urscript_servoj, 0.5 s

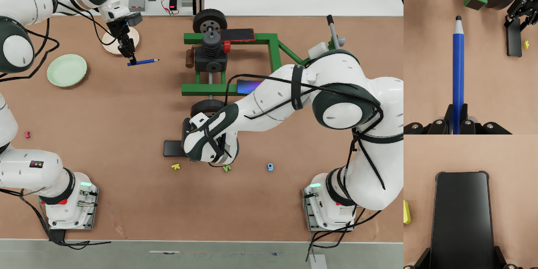R joints 46 37 33 -125 67 191 -89, 182 50 10, 1 46 -89, 100 -2 0, 75. L joints -2 31 -16 -91 -15 94 75, 517 291 189, -52 -27 -81, -85 4 53, 12. Camera -171 -11 1026, 38 0 -92, 1 -100 0
servoj([0.8054, 0.6542, 0.5787, -2.1819, 1.1707, 3.3405, -1.5466]) # right
rq_move(39) # right
servoj([-0.0302, 0.5477, -0.2770, -1.5809, -0.2597, 1.6417, 1.3176]) # left
rq_move(220) # left

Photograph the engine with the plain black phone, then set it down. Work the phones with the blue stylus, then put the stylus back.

servoj([0.7990, 0.6472, 0.5832, -2.1813, 1.1775, 3.3336, -1.5567]) # right
rq_move(0) # right
rq_move(254) # left
